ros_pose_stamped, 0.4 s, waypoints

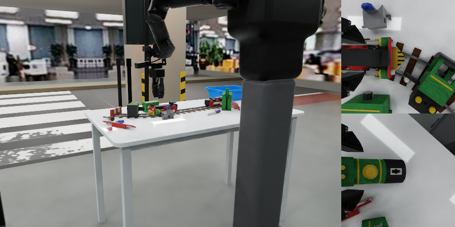R 372 -324 96, -15 17 -97, 76 65 0, 62. L 542 231 111, 0 -3 -100, 100 7 0, 45. Camera -729 828 344, 86 -46 -23, -47 -88 0
right_pose: {position: {x: 0.3724, y: -0.3243, z: 0.0965}, orientation: {x: -0.418, y: -0.901, z: -0.047, w: 0.104}}
right_gripper: {position: 0.0621}
left_pose: {position: {x: 0.5420, y: 0.2306, z: 0.1108}, orientation: {x: 0.680, y: 0.733, z: -0.010, w: 0.011}}
left_gripper: {position: 0.0453}

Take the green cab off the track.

right_pose: {position: {x: 0.3739, y: -0.3236, z: 0.0980}, orientation: {x: -0.421, y: -0.900, z: -0.051, w: 0.099}}
right_gripper: {position: 0.0626}
left_pose: {position: {x: 0.5442, y: 0.2568, z: 0.1111}, orientation: {x: 0.614, y: 0.785, z: -0.009, w: 0.080}}
left_gripper: {position: 0.0651}
